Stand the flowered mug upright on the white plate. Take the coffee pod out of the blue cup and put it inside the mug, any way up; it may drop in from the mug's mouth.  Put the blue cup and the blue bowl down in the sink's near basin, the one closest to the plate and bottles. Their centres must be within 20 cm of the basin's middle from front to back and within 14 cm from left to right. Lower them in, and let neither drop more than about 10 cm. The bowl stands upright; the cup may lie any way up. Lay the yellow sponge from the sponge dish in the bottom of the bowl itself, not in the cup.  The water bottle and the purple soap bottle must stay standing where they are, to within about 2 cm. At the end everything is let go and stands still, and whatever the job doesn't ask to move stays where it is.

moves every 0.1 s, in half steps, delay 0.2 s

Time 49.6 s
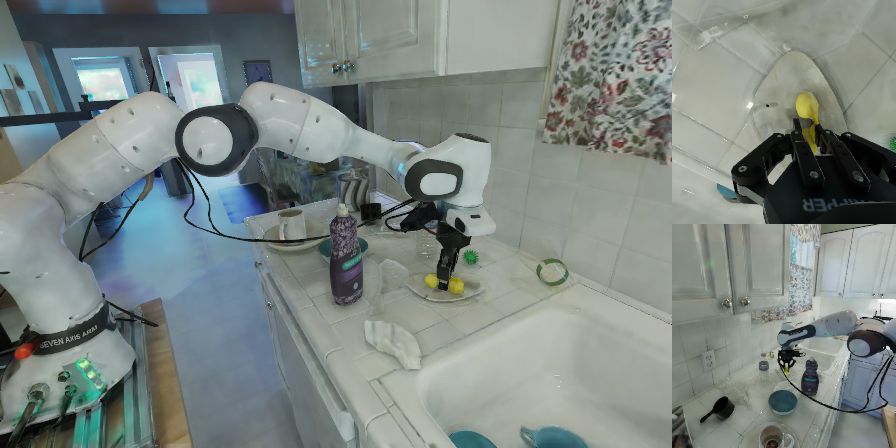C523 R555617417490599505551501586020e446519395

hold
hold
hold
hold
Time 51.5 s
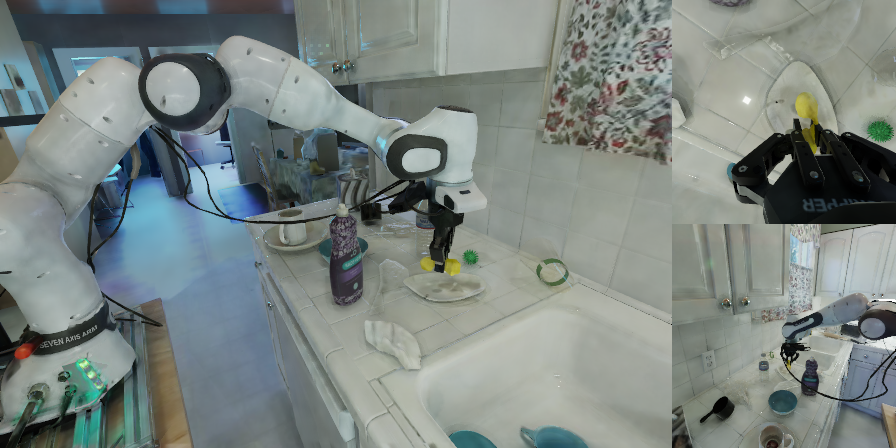C523 R548599414502600507548493587020e434493394

R369388560500454481490
R373400600499444486490
R377418624497440489490
R377458631496438500490
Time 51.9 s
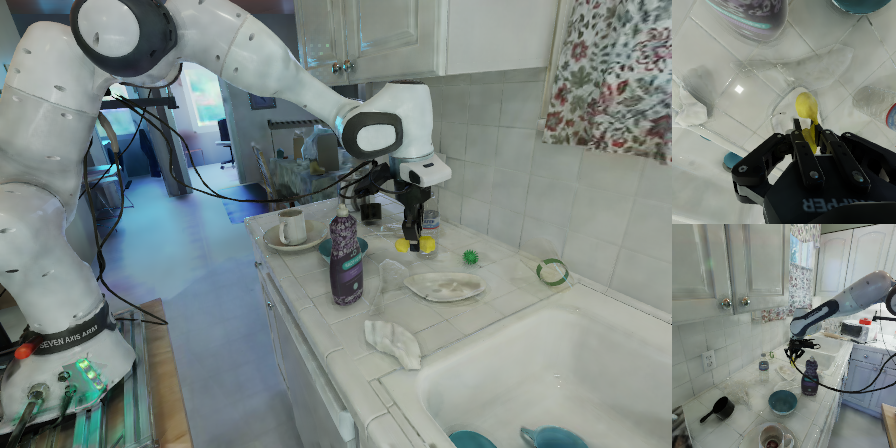C523 R531584425509599508528490596020e419477394

R380494630491440506490
R382532620490448517490
R382554611487458525490
R395568595486472527490
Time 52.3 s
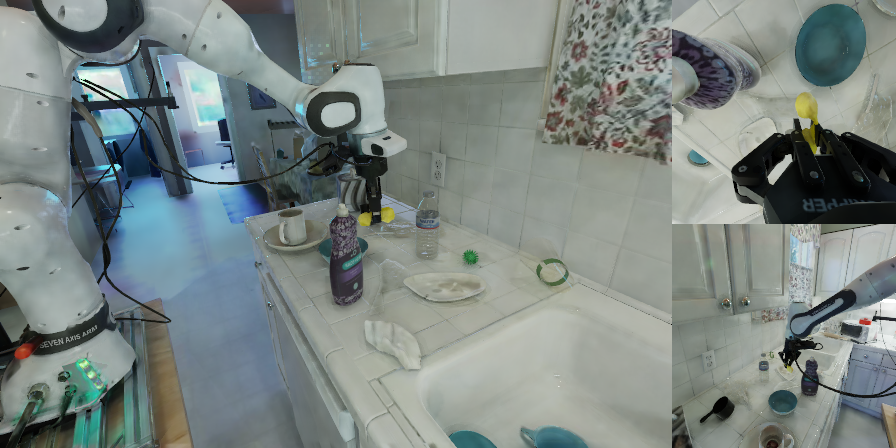C523 R511583448504600507501493600020e410471396

R412574582486484527490
R446572554487492520490
R473564533489498514490
R502540513493502507490
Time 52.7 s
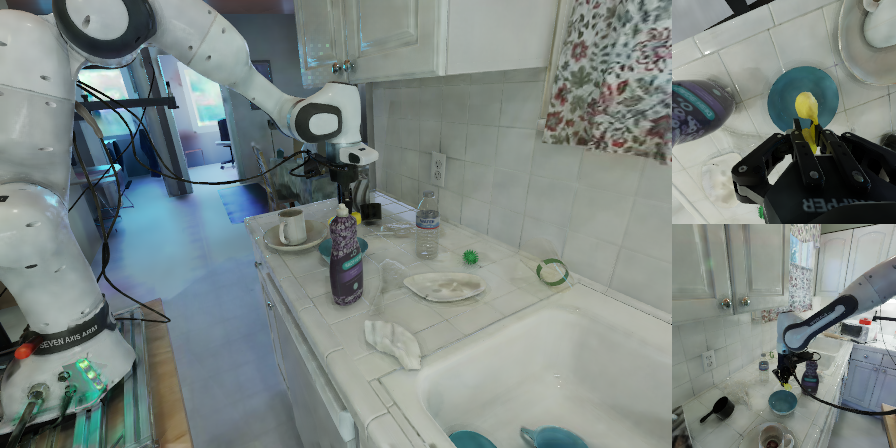C523 R495593461492600501490498600020e409473401

R518518504495502504490
R527502502
R528496503
R527498502
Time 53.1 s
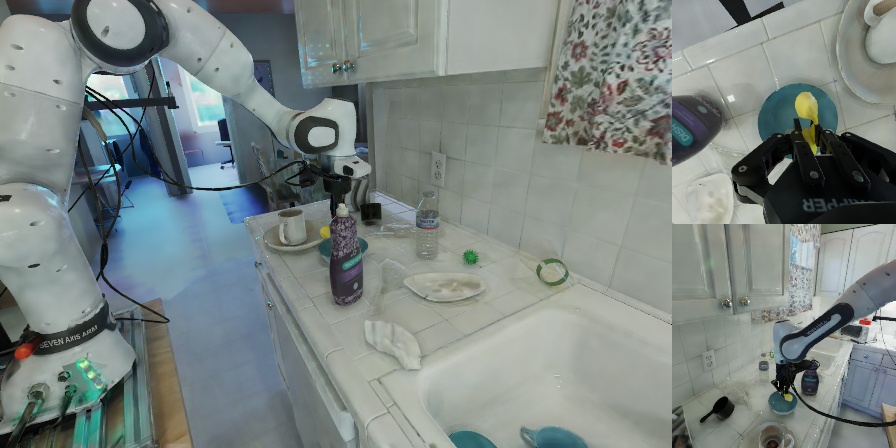C523 R492597462490600499490500599020e411475404

R525500501
R522500499
R519500500
R513498501
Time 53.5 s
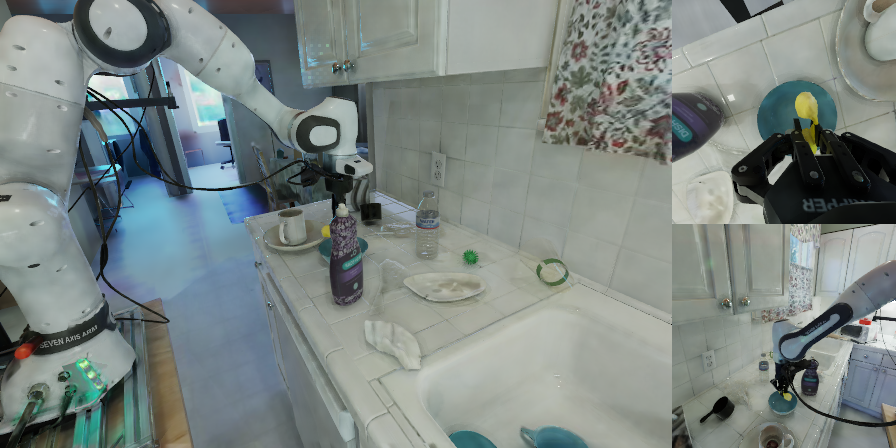C523 R495597462490599499491500600020e412476404

R506498501
hold
R497498501
R496498500
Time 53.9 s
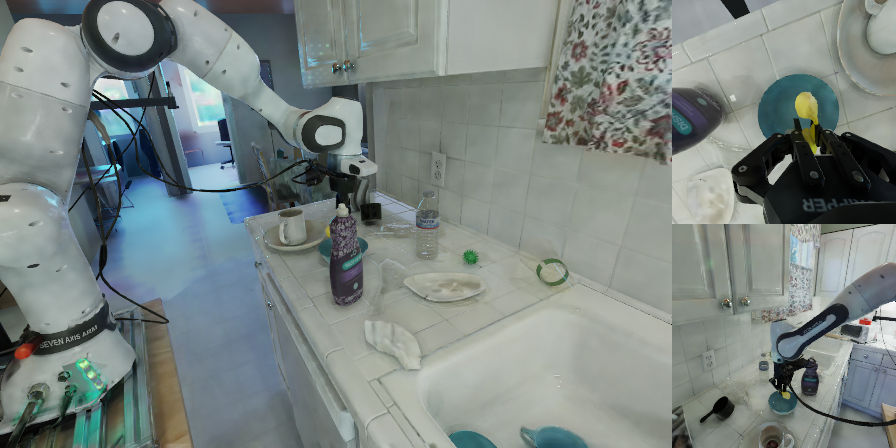C523 R496597462489599498491501600020e413477405

R496498500
R496498500
R496498500
R496498500
R496498500
R496498500
R497498498
R497498498
R498498496
R498498496
R496516495
R494532494
R494566494
R499594497
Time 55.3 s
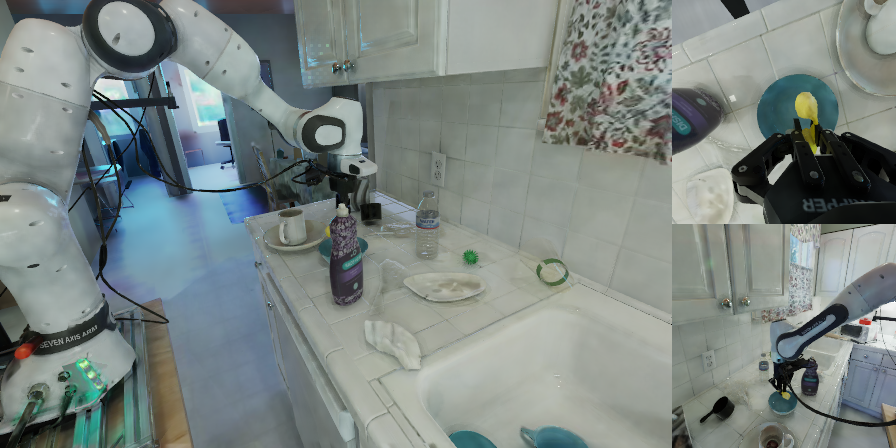C523 R495598462489599498491501600020e414478406

R506600501
R510596506
R513572510
R513552513
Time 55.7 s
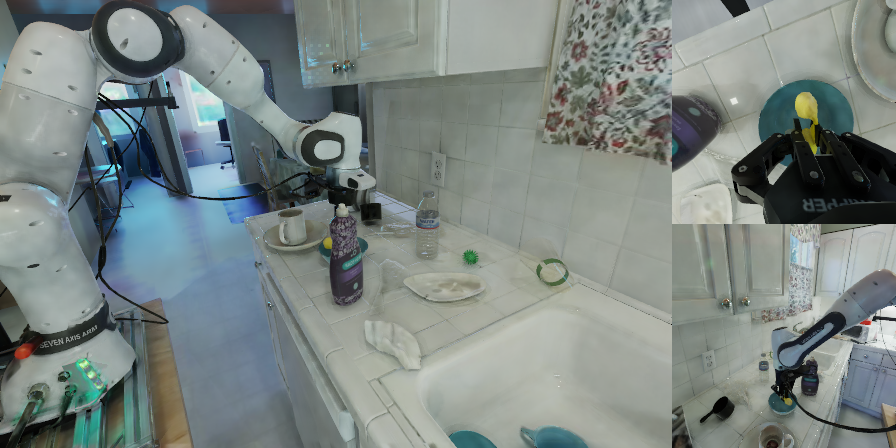C523 R494609460488599496491503600020e415480407

R512530515
R511518516506500499490
R511512516506500499490
R511512516506500499490
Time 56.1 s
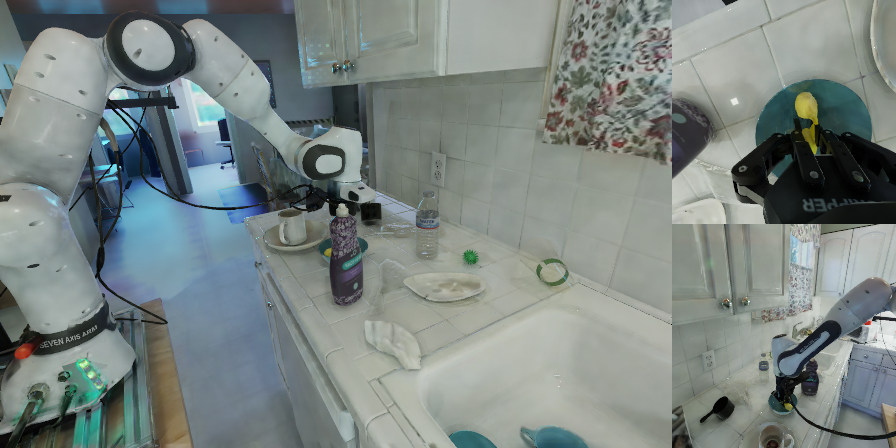C523 R494614460488599496491503600020e417482409

R511512516506500499526
R511512516506500499526
R511512516506500499526
R510510513506500499517
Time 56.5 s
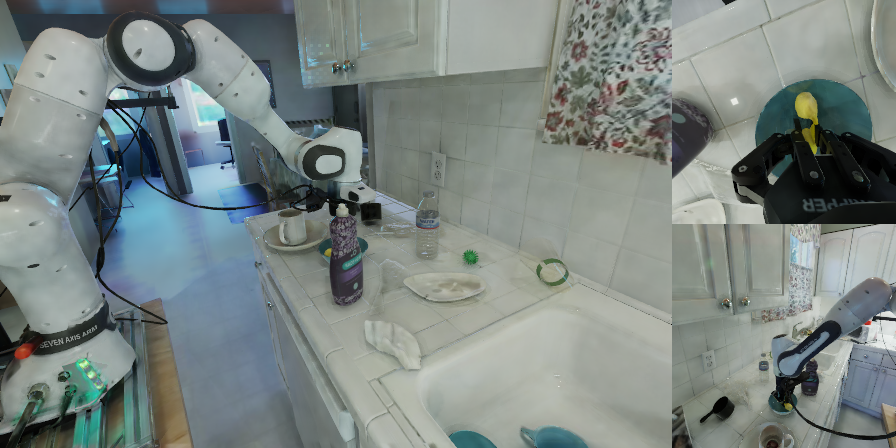C523 R494614460489599497492502600033e418483409

R506506509503498499508
R504504505
hold
hold
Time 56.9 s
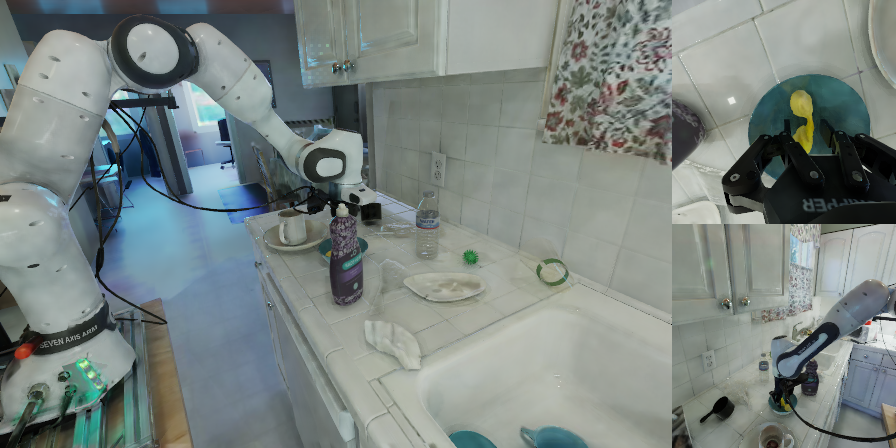C523 R495616462489599498492501600046e418484409

hold
hold
hold
hold
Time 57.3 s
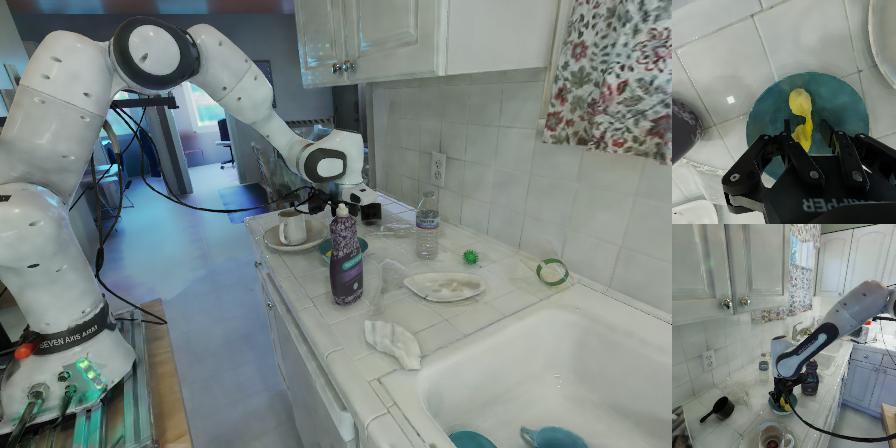C523 R496616462489599498491501600046e418483409

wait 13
R498478499
R498456499
R496420500497500493500
R493390500496500488500
R481384507483500478500
R467388515471502471500
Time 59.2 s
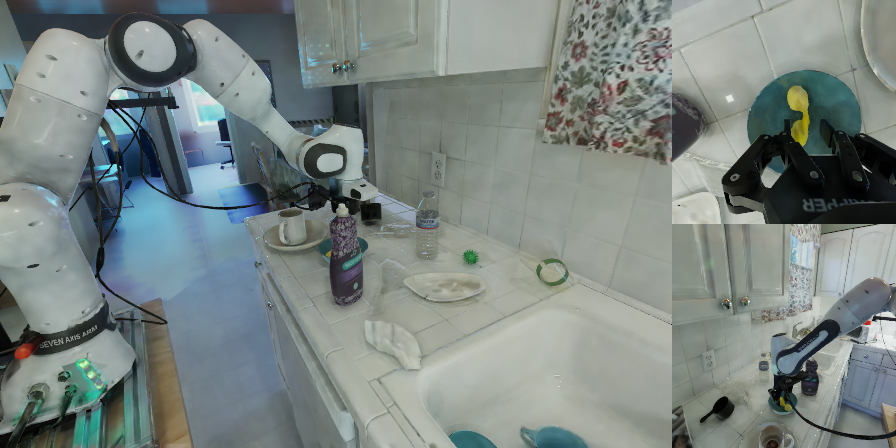C523 R497609463492600499490500600046e416481408

R463420538455502470489
R463450560446504474489
R485484582438506486484
R513506593439508493493
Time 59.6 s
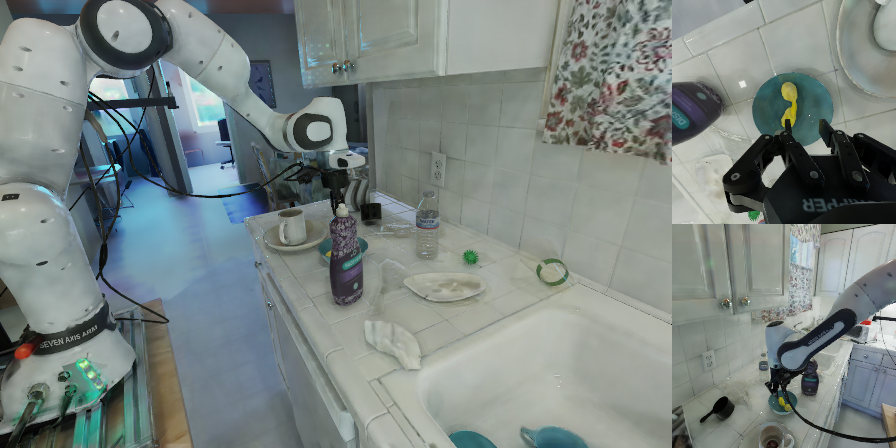C523 R492594468504598483489517598035e409478411

R535520580449508495494
R548538567463508496500
R549546554473506498500
R543544529480506497500
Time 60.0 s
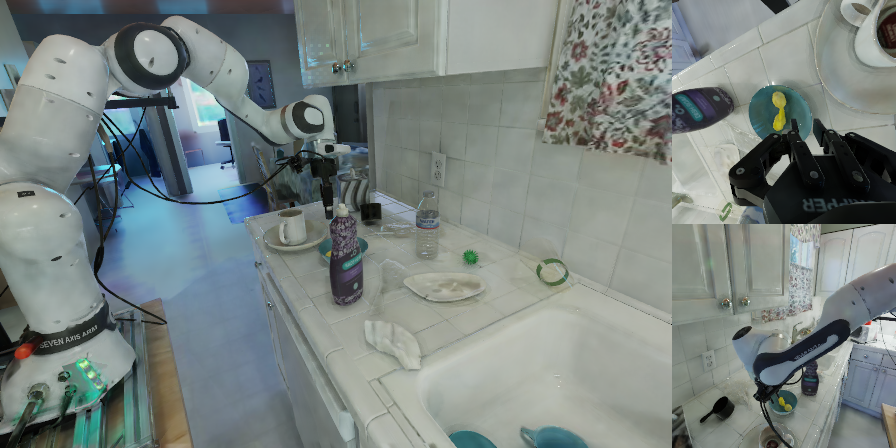C523 R489595480503591459490541591028e410489424

R535540512489504495500
R526526504491504495500
R518510502494504494500
R514498504496504495500
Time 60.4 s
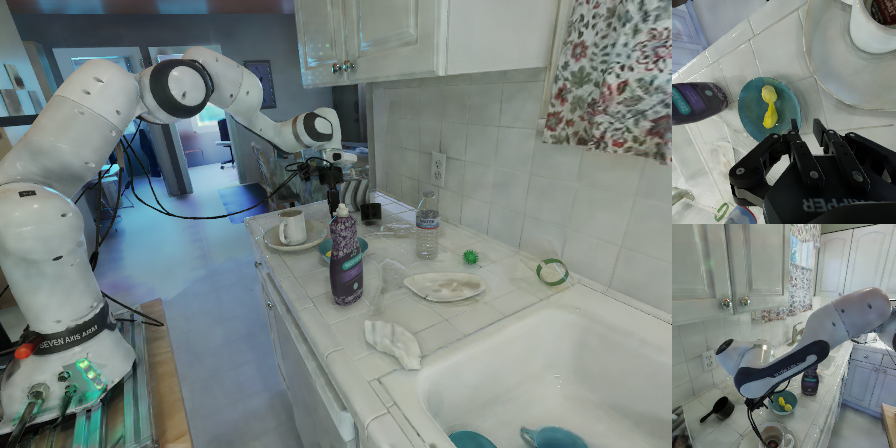C523 R492601482502589455490545589028e413498429

R511494505496502495500
R510496504496502495500
R508498502496502495500
R508500502496502495500
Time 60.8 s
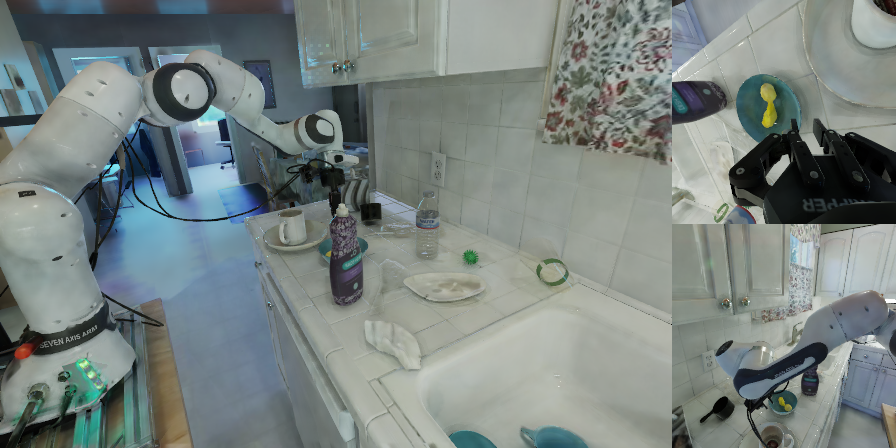C523 R493601482502589455491545589028e414500430

R506502501496502495500
R503502502
hold
hold
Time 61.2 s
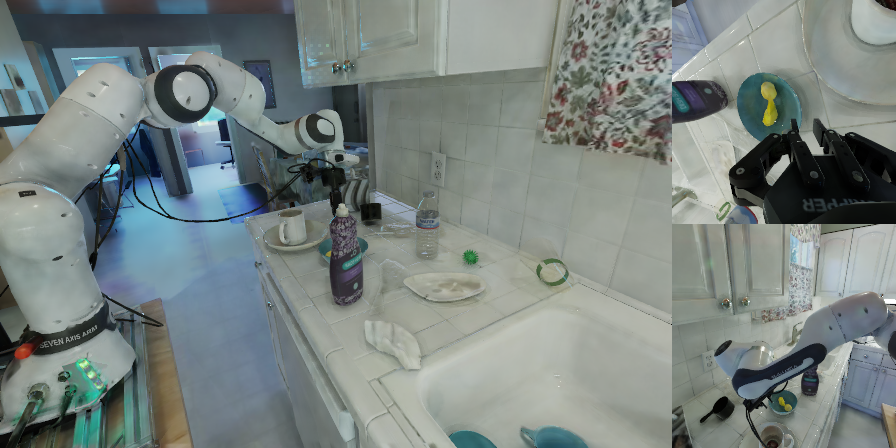C523 R494601483503589454492546588028e414501430

hold
hold
hold
hold
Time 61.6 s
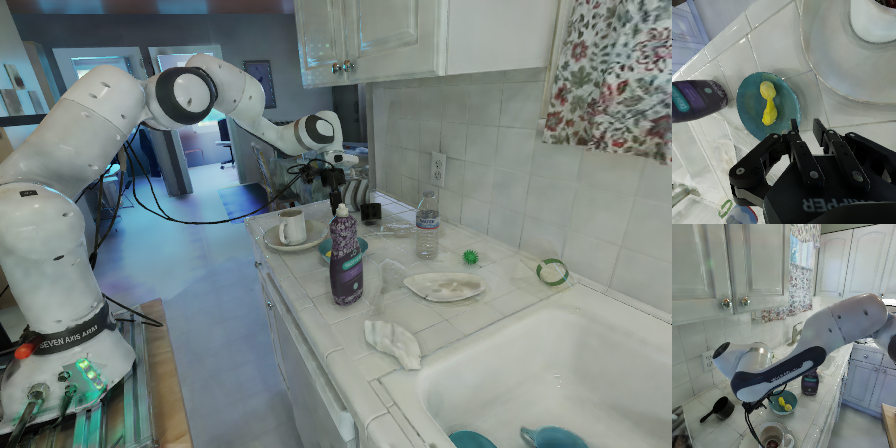C523 R494601483504588453493547588028e414501431

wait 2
R499514490
R502528482
R501540475
R502550473
R504554474
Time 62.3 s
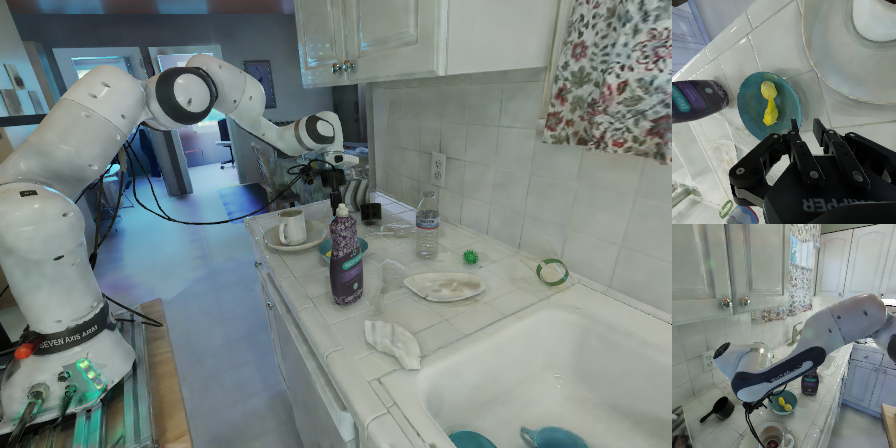C523 R494603481503588452493548587028e414502431

R505554477
R503546480
R502538485
R501526491
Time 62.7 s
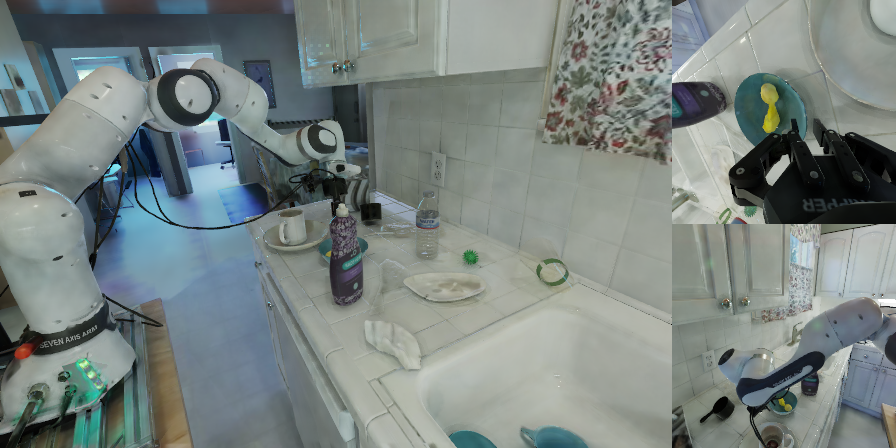C523 R494609478503587452492549587028e415502431

R502518497
R503512499506498499472
R502510501506498499472
R502510501506498499474
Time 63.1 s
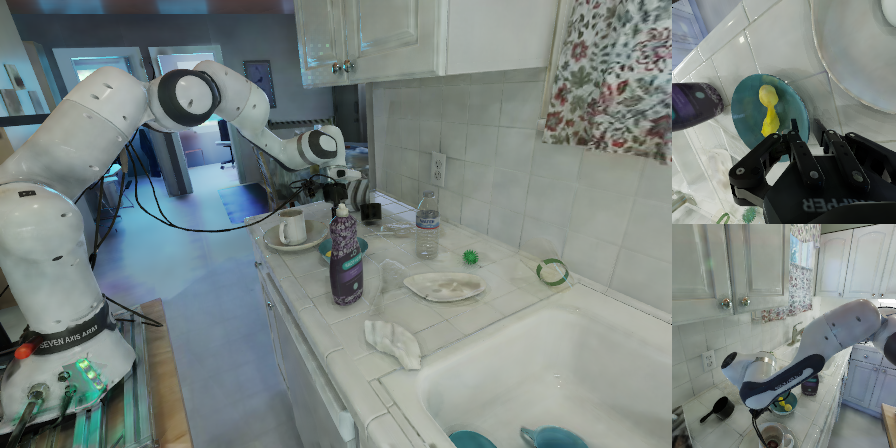C523 R494611476503587451492549587025e415502431

R502510501506498499485
R499508497503500499495
R499506497
R498504496
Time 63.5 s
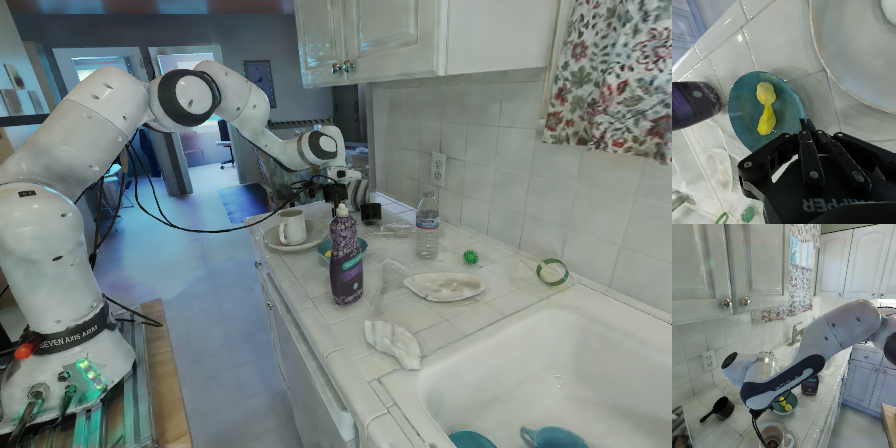C523 R495612477503588452492548588004e415502431

R498504496
R498504496
R499504497
R499506497
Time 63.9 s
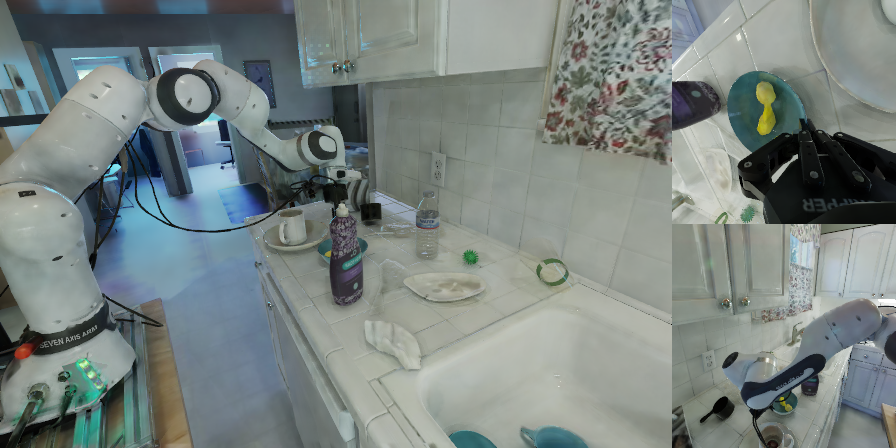C523 R495611477504588453492547588004e415502430

R499506497
R498506499
R498506499
R498506499
R498504499
R498504499
R498504499
R498504499
R498504499
R498504499
R498504499
R498504499
R498504499
R497484498
R497464498
R480432490
R464398482
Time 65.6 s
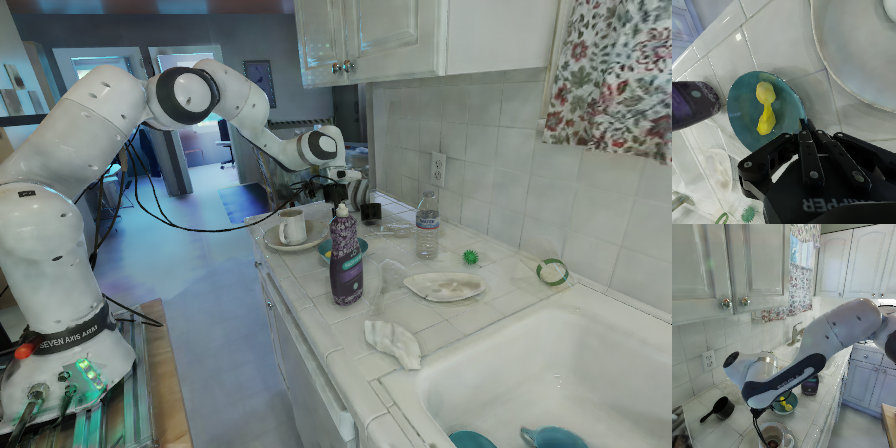C523 R495611476503588453493547588004e415500430

R430368461501498498496
R396348440
R367348415503496499496
R352358397506494499496
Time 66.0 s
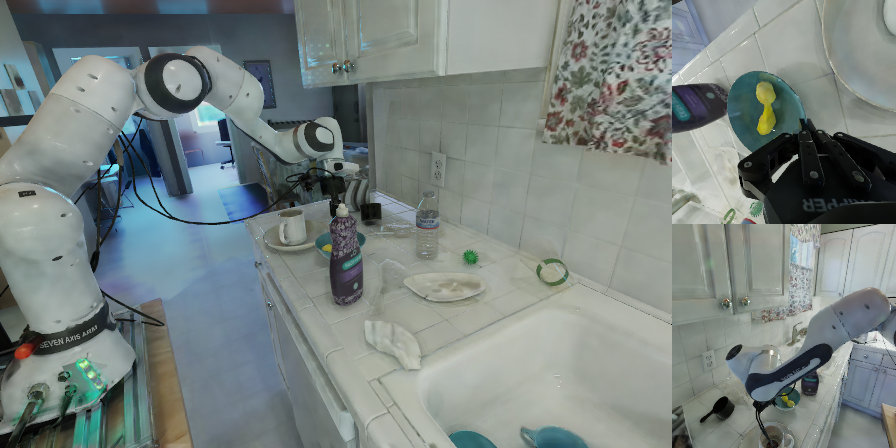C523 R491600473504589454493546588004e410490424

R350374377508492498496
R355386361511490497496
R371398348514488497496
R384404337517488496496
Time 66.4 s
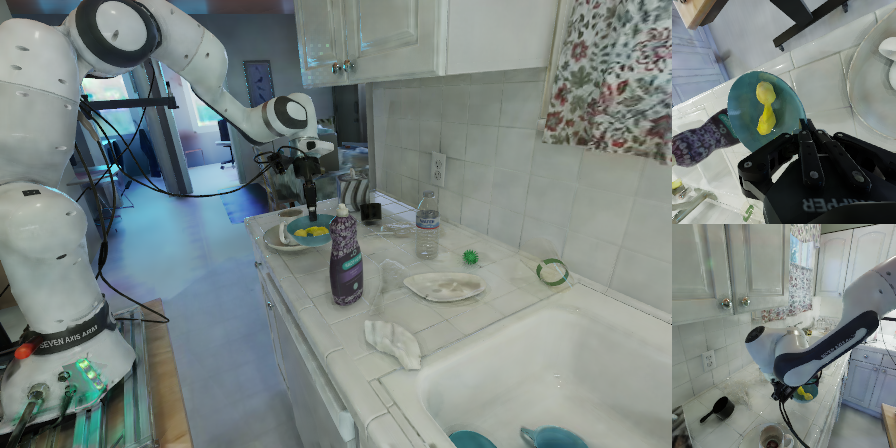C523 R472583459506589455490545589004e396471407

R418416328517488496496
R449426320518486494496
R493440317517484496496
R523452317518482497496
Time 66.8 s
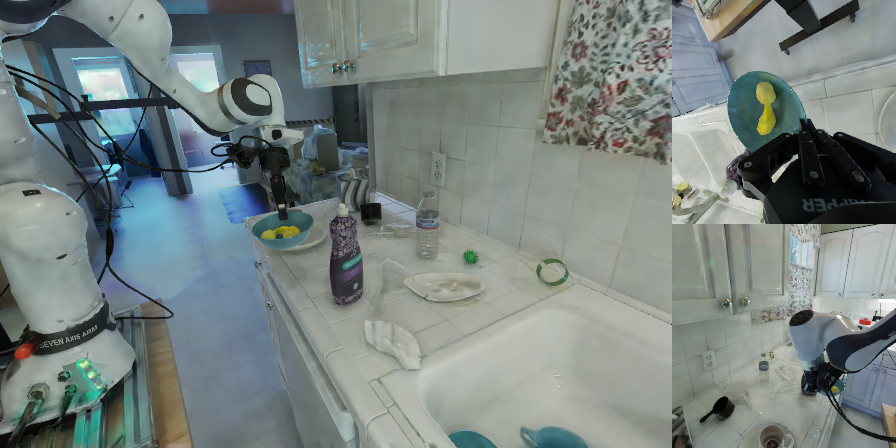C523 R459573431510591461487540591004e379459379

R558464326517482499496
R578472335515482498496
R600482345514482497496
R615488355511482497496
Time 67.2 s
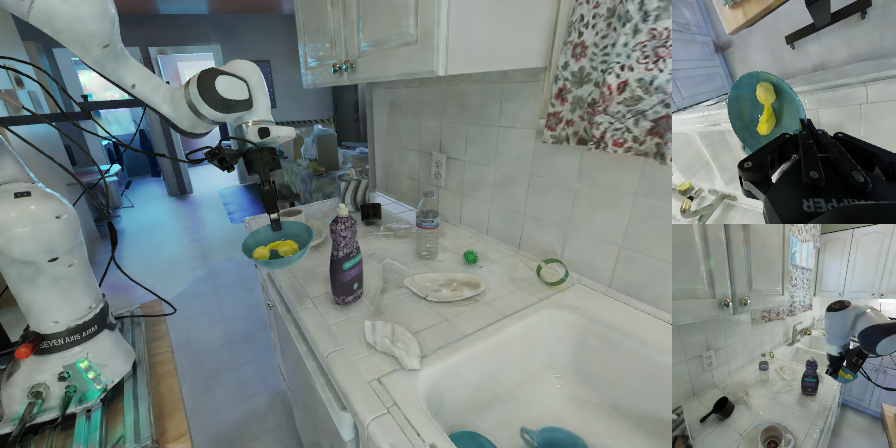C523 R465571407514594468482535592004e370458363

R630496362508482498496
R642500364507482500496
R655508367504484500496
R669512367500486500496
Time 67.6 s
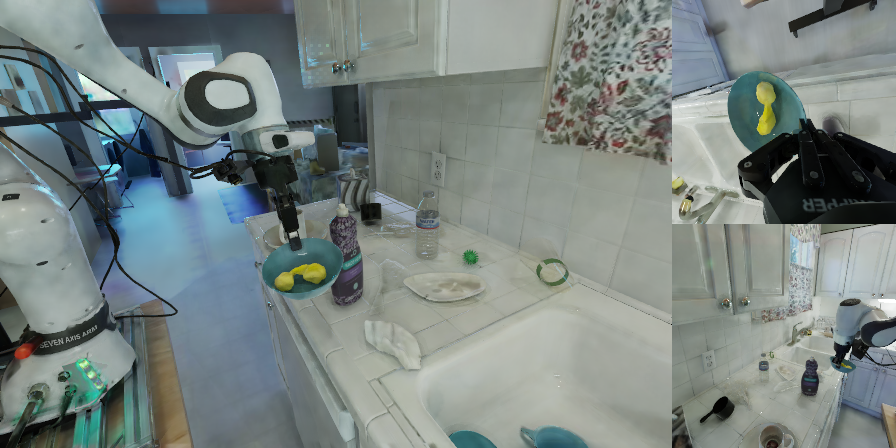C523 R479573387517596477475527593004e370458359

R680516371500488500496
R691522373497488501496
R697526375493490500496
R704530374490490501496
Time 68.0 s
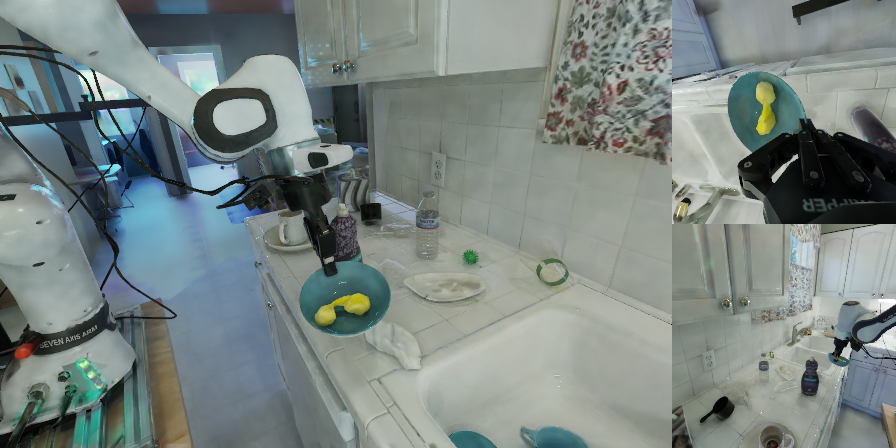C523 R497578369519597485470520593004e382459366

R708536379487490502496
R711544386486490503496
R711552397488490504496
R710558406490492505496
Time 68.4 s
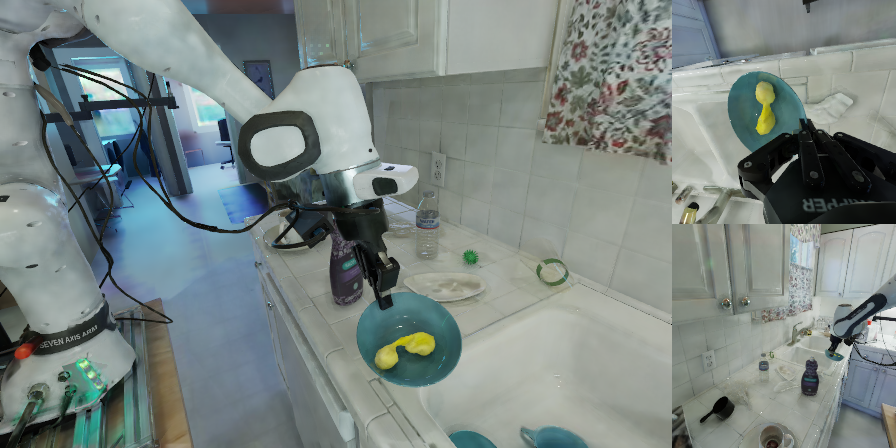C523 R519584351519597485469520593004e404466379

R707562416493492507496
R705564422498492508496
R691562437500490507496
R679560450500490507496
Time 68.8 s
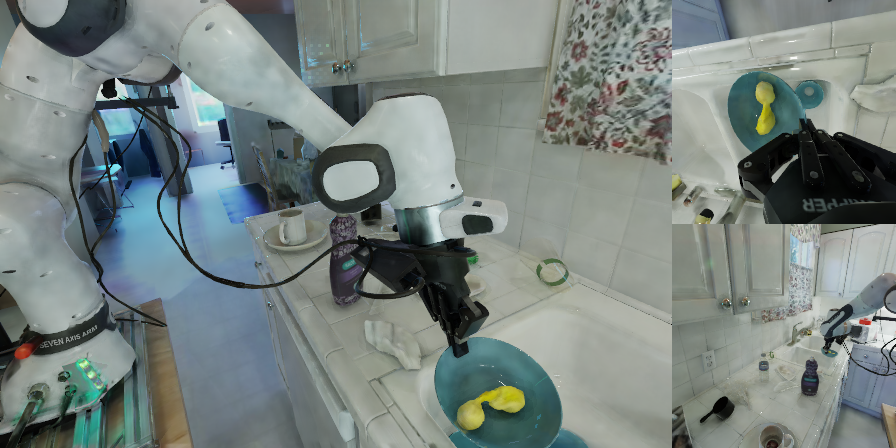C523 R542594335518596481470524592004e427482381

R642552475501488506496
R613542497502488504496
R579522516503488502496
R557502526503488502496
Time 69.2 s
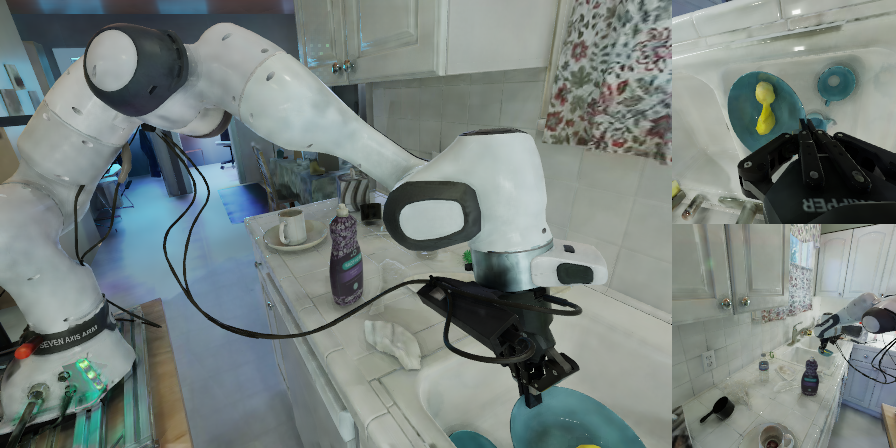C523 R559604325516597480470524592004e442500376

R545488530503488502496
R535480531505490503496
R532480529505490503496
R528482527505490503496
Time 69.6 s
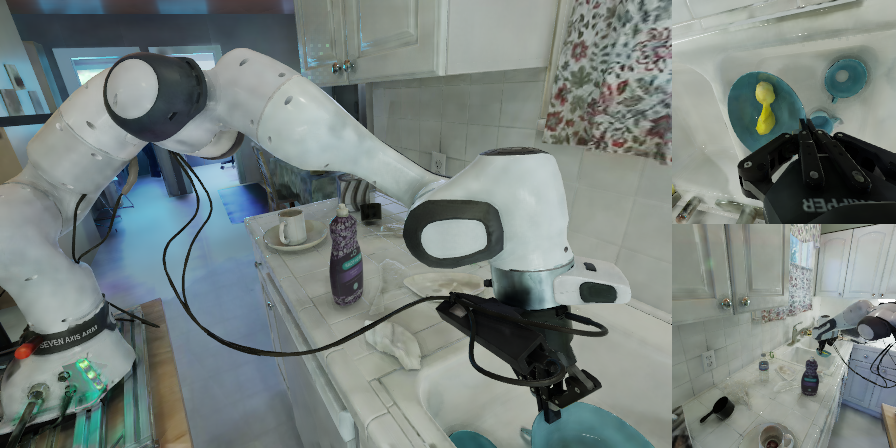C523 R563607325516596479469525592004e445506374

R530482523504490500496
R531480519501492498496
R528478515499494497496
R521478511
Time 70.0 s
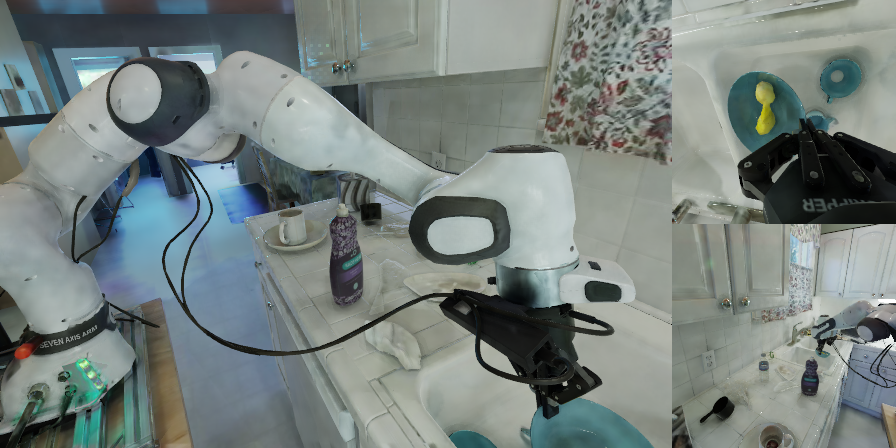C523 R563607327514597482466522591004e446508374

R513482506
R506490501
R499496497
R497500498
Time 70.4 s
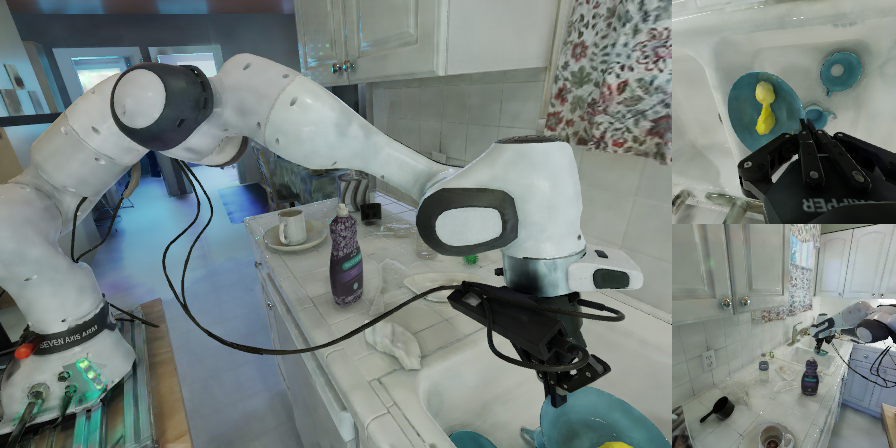C523 R567604328516597482465523591004e446509374

R495500497
R497500498
R496500500
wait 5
R496524500
R496544500
R497592501499500502496
R503632502497498501496
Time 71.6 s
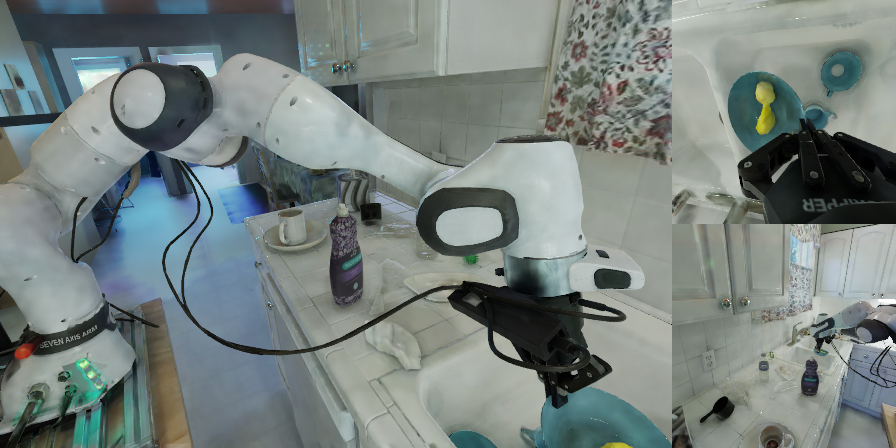C523 R566606328515597482465522591004e447511374

R509672501497498501496
R515694498497498501496
R524690496496498500496
R532680494
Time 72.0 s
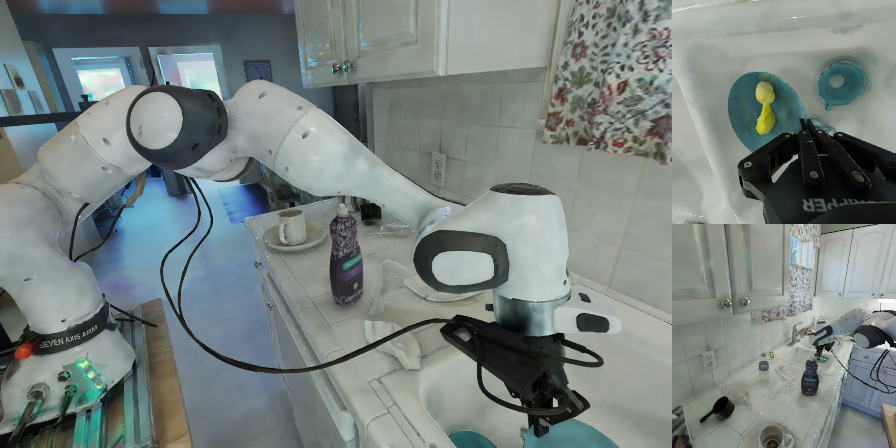C523 R562627329510598481462521590004e449520373

R536640494497502493496
R540606496498502492496
R540566496499504490496
R539540498499504490496
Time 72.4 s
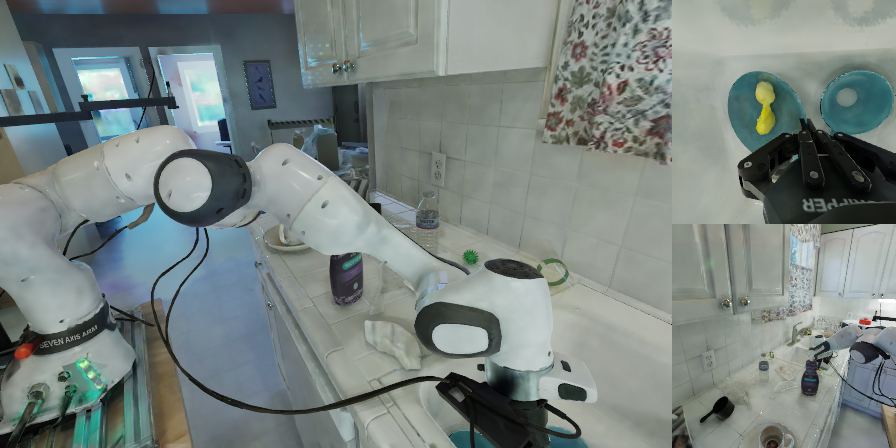C523 R561652328507598480460521589004e451538370

R533518499501504491496
R526506500500504493496
R519504500500504496496
R514504499500504496496
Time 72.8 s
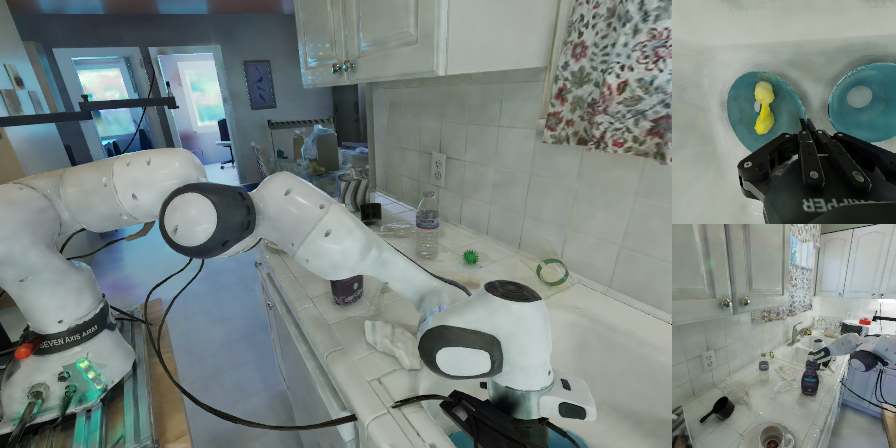C523 R564657328510597480460523589004e451546368

R512504500500504496530
R511504502500504496530
R509504501499504497529
R507504500499502497519
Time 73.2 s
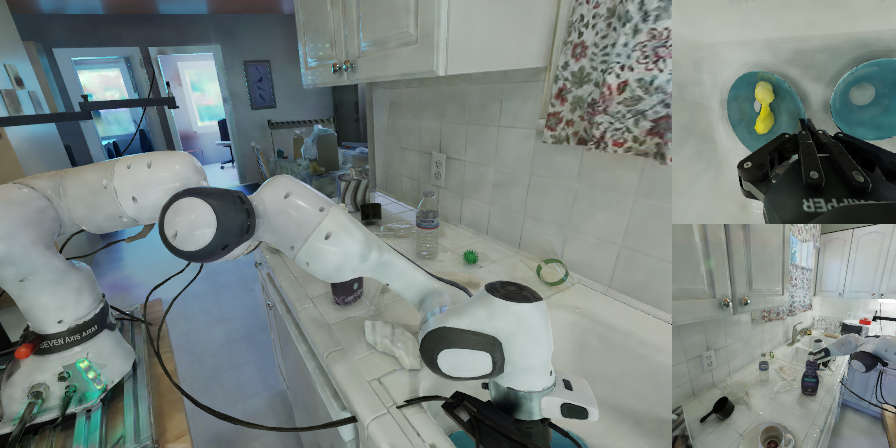C523 R565657328511597480461523589019e451548367

R506502499500502500509
hold
hold
hold
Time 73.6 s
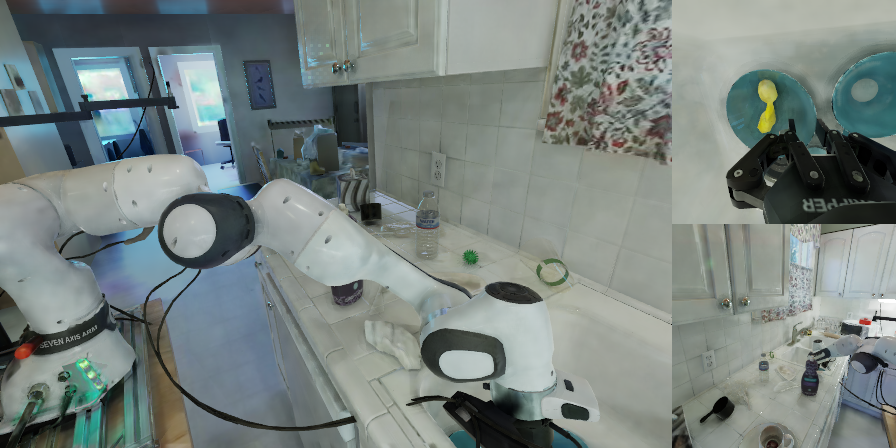C523 R566657328512597480463523590034e451549367

hold
R496500502
hold
hold
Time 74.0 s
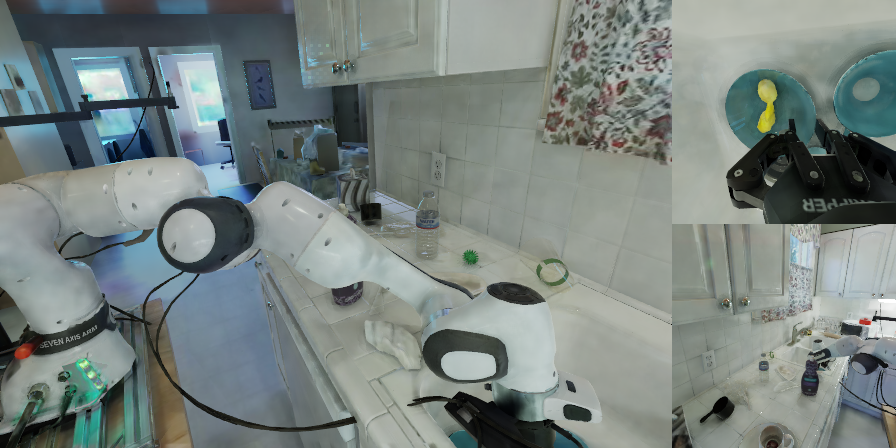C523 R566657328511597480462523590034e451550366

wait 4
R496480502
R497462505
R493422507
R490388508501500498500
R486362508502500497505
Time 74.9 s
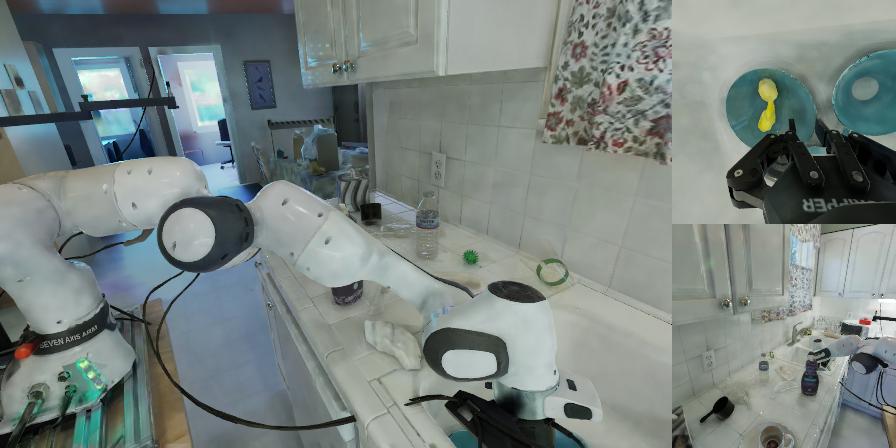C523 R567653328512597480463523590034e451545367

R481348505502498497505
R475352503502496497524
R469364500504496498520
R468374499504496498538
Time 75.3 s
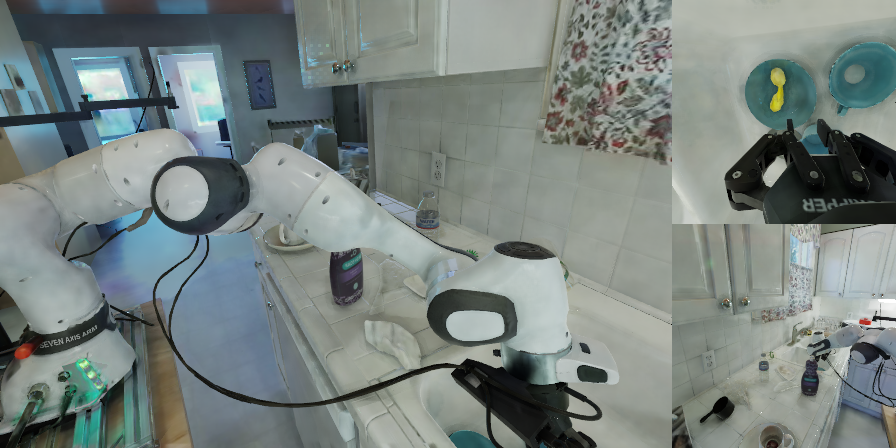C523 R570635329515597480465524590041e451533369

R468382499505496496528
R468384499504496498527
R468382499504496498518
R468398502503496499509
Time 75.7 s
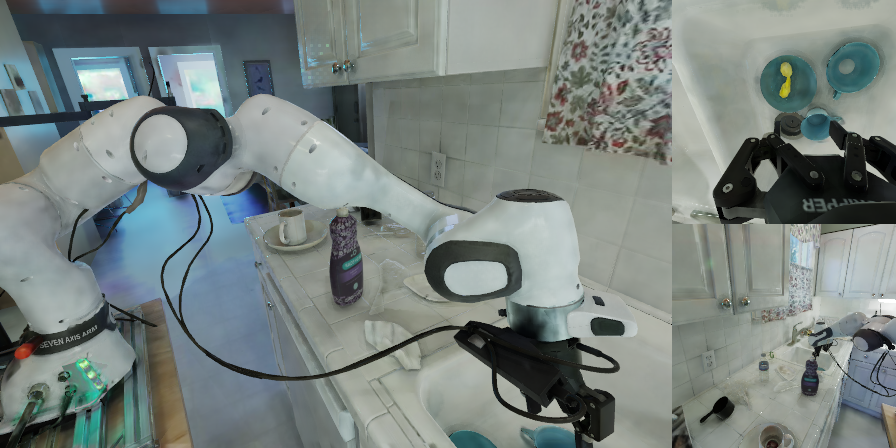C523 R570617328518597482466523591079e449518371

R466412502
R467446503
R467472503
R470490503
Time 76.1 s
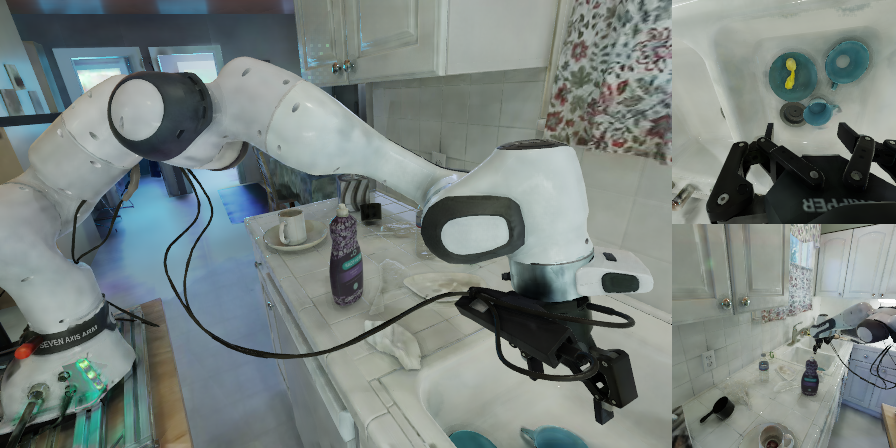C523 R570603328520597483466523591087e446510371

R471498501
R474498500
R477494500
R480494502
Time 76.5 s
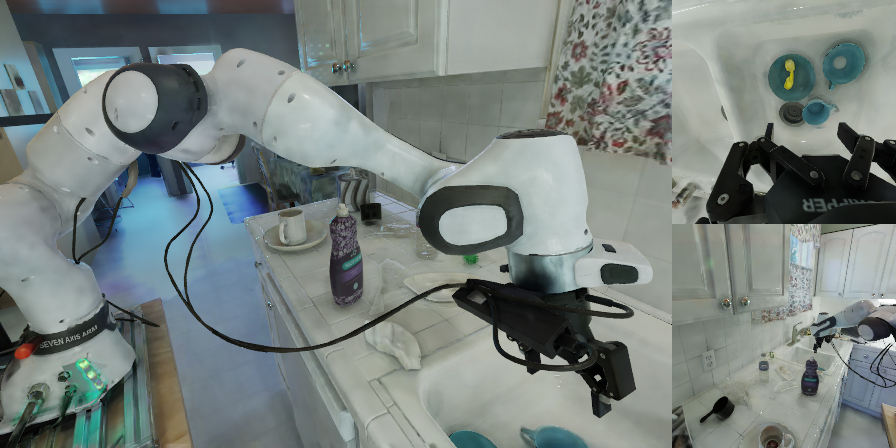C523 R569603328519597483466523591087e446508371

R483496501
R487502502
R493506500
R498508499
